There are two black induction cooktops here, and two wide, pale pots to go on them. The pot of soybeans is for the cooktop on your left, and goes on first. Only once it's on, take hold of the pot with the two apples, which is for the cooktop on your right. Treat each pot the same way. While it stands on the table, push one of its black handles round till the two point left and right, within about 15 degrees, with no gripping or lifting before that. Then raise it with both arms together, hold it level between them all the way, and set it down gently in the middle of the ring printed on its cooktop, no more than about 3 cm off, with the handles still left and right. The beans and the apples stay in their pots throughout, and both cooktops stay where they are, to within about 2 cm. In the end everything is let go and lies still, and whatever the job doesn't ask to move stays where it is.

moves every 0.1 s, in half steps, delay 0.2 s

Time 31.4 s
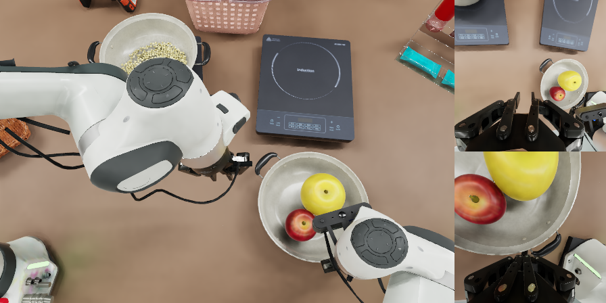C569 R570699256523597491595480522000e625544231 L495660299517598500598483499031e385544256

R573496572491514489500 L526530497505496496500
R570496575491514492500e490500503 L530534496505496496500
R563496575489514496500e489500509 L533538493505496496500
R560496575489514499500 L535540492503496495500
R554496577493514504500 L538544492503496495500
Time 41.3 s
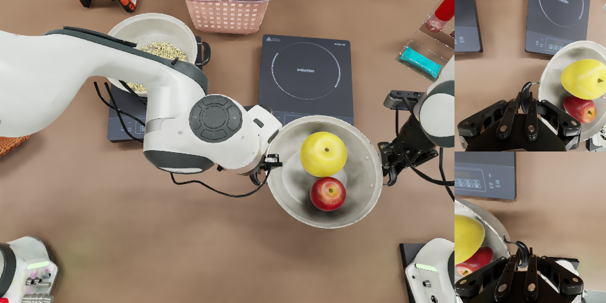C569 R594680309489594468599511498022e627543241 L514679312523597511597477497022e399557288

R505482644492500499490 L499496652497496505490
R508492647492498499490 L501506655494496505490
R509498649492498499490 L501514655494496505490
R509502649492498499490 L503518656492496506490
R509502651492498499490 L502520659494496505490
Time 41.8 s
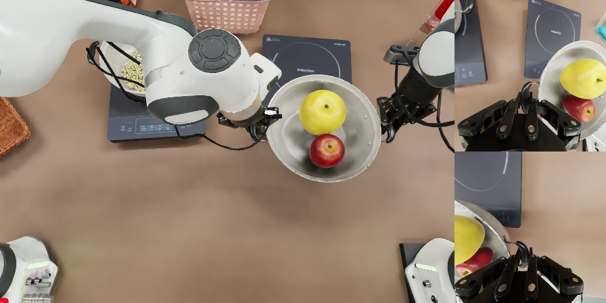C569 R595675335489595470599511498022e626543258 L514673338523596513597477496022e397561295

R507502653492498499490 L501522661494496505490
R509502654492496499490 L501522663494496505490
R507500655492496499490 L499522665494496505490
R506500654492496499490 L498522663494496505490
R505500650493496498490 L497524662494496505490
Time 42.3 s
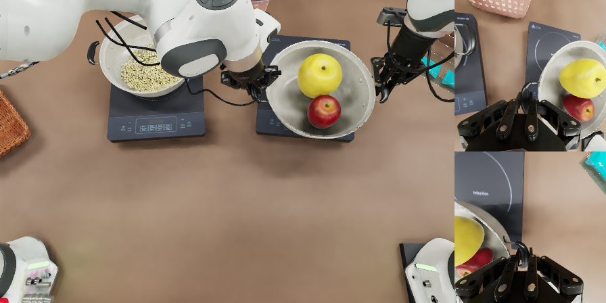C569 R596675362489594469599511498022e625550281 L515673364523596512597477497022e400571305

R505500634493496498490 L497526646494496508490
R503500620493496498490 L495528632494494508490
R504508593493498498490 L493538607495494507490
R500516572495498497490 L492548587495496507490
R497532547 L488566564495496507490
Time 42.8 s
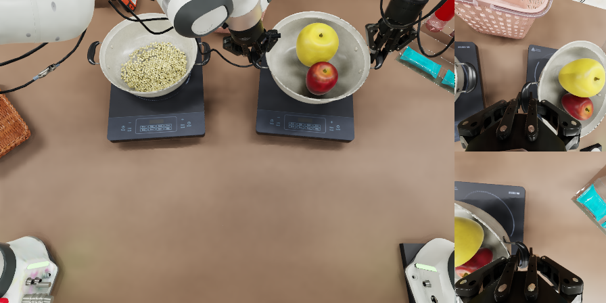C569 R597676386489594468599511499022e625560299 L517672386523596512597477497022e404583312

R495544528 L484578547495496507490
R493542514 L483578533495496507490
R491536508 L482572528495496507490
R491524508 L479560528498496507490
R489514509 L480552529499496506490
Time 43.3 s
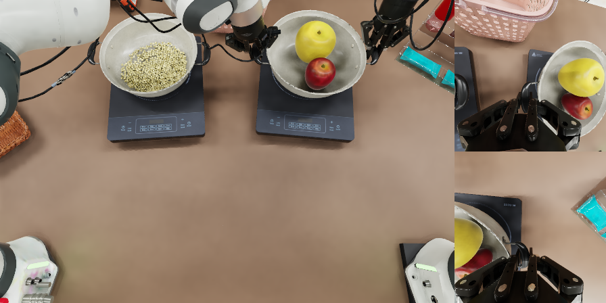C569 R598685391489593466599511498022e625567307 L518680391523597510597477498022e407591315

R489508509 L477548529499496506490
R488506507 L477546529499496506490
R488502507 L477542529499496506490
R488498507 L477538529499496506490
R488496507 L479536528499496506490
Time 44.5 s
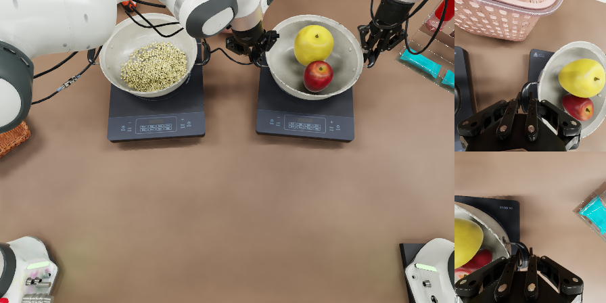C569 R598687392490594466599510497022e625569309 L518685393523597510597477498022e409595316

R491502495498494501490 L482524507499498506490
R491502495498494501490 L482524507499498506490
R491502495498494501490 L482524507499498506490
R491502495498494501490 L481524505499498506490
R491502495498494501490 L481522505499498506490
R491502495498494501490 L481522505499498506490
R491504495498494501490 L483522504499498506490
R491504495498494501490 L483520504
R492504494498494501490 L483520504
R492504494498494501490 L483520504
R492504494498494501490 L483520504
R492504494498494501490 L483520504
R492504494498494501490 L483520504
R492504494498494501490 L483520504
R492504494498494501490 L483520504
R492504494498494501490 L483520504
R495502497498494501490 L491518502
R500500500498494501490 L500516500
R500500500498494501490 L500516500
R499500498498494501490 L499516498
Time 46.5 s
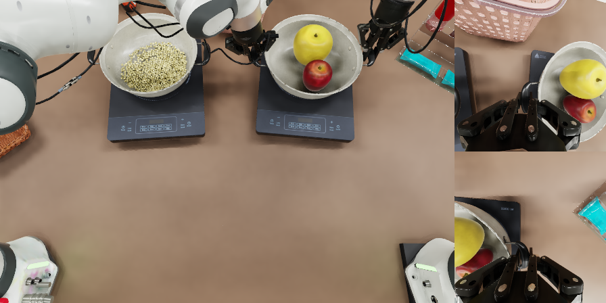C569 R598687393490594467599510497022e625569309 L518686394523597511597477498022e409596316

R497502497497494503514 L497512497498498504514
R495502497497494503509 L496510495498498504509
R493502495497494503509 L493510495497498503509
R489502493497494503500 L501506494
R485494494497494505500 L502496493
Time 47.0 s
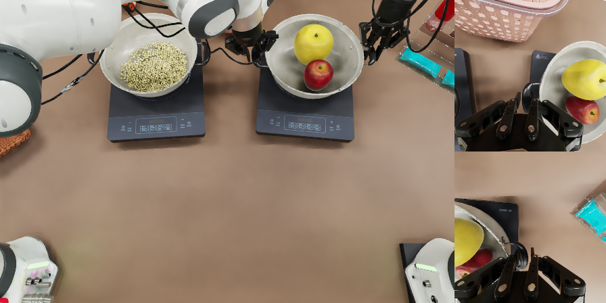C569 R600687393491594467600509497032e625569309 L517687395521597511598479499031e410597316

R487486497498494504500 L501488492
R487476500498494504500 L498478491
R488468505 L497468490
R489458509 L493458488
R489454509 L492450484
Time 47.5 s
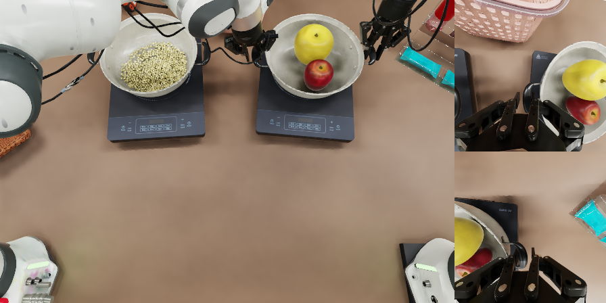C569 R600686394491594466600509498031e625569309 L517686395521597511598479499031e410596316

R492434515 L488428479
R494414521 L484410472
R494390531 L481388464
R493374535 L479374455
R484380531 L480380451
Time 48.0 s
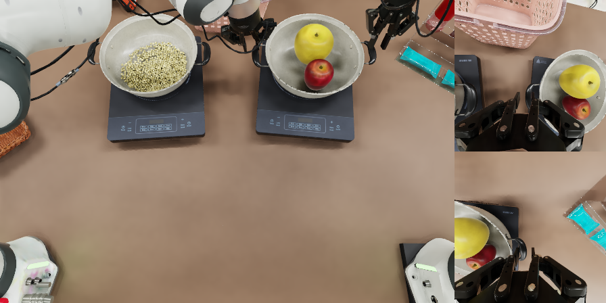C569 R603675398491594466600509498031e626569309 L514674397520597512598480500031e408591314

R481394527 L483394452
R477424519 L488426455
R473448512 L495454457
R471474506 L502480462
R470492502 L506494464
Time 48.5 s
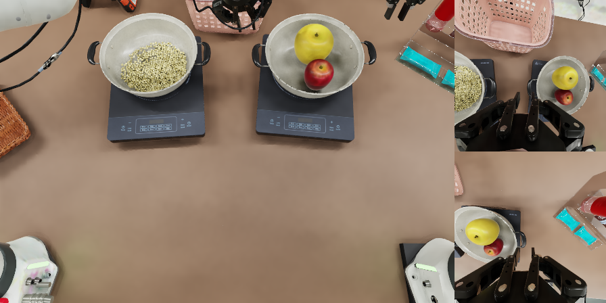C569 R605657404491594467600509499031e627570309 L510655395520597513598480500031e404581311

R469500500 L509500467495502497500
R469502500 L510500468
R470500499 L511496470
R469496497 L511496470
R469496497 L508496475
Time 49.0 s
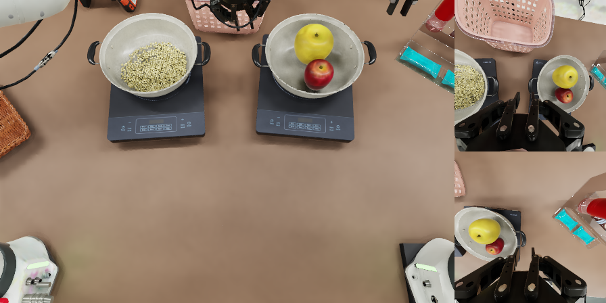C569 R605656404491594466600509499031e626570310 L509655393519597512598481500031e403579310

R472496497 L506496485
R480498498 L502496493
R489500499
R496500498 L503500503
L504502505
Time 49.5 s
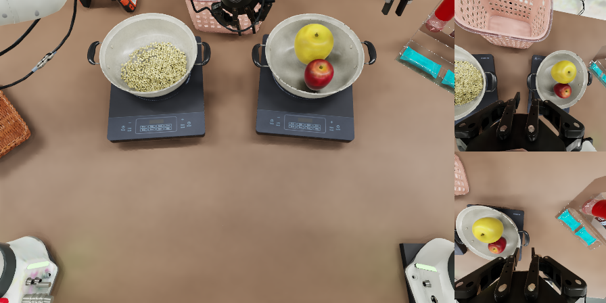C569 R602656404491594466600509501031e626571310 L510654390520597510598480499031e402578310

L505502503
L504502502
L504500502
L503502503
hold
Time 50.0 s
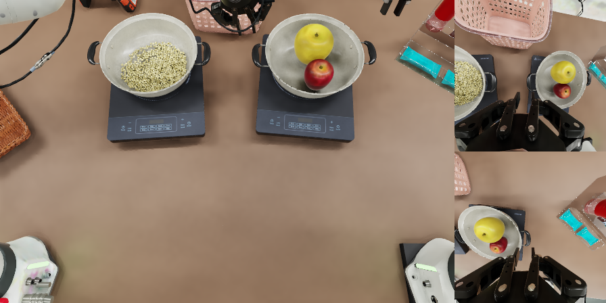C569 R601656404490593466599511500031e626571310 L510654390521597510598479499031e402578310

hold
hold
hold
hold
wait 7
L504498502
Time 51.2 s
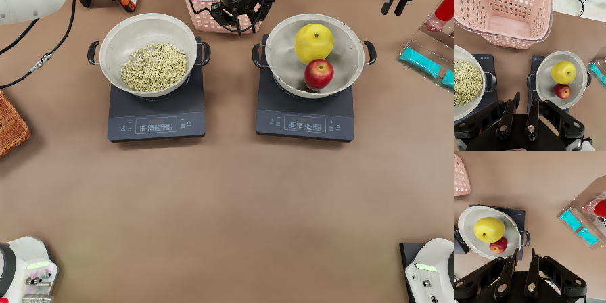C569 R601656404490593466599511500031e626571310 L510655390521597510598479500031e402578310

L504498502
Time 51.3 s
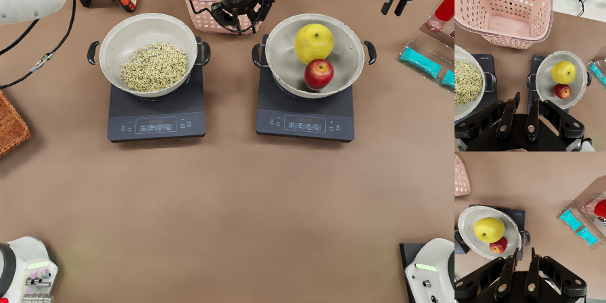C569 R601656404490593466599511500031e626571310 L510655390521597510598479500031e402578310

done
